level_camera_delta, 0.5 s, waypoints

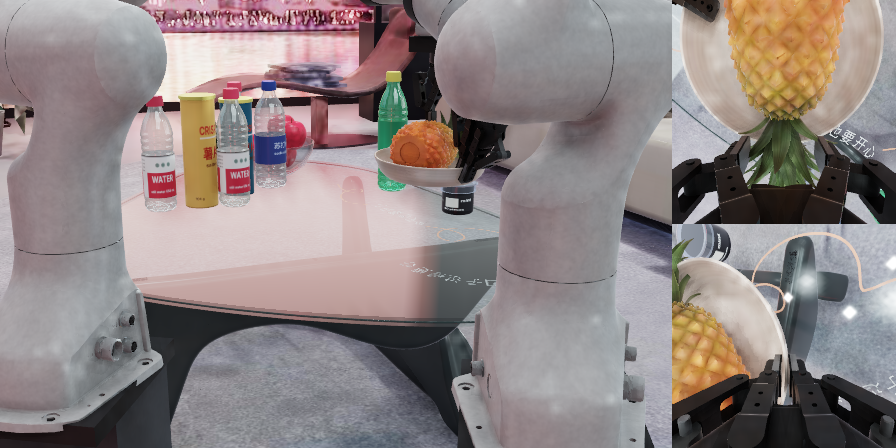R 204 263 1237, -22 89 39, 45 45 -77, 6. L 198 218 1390, 1 100 1, -87 0 50, 57. Camera 399, 0 27 96, 100 0 0

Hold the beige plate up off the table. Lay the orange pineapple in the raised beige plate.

R500499501500500500494 L480437537498500502521
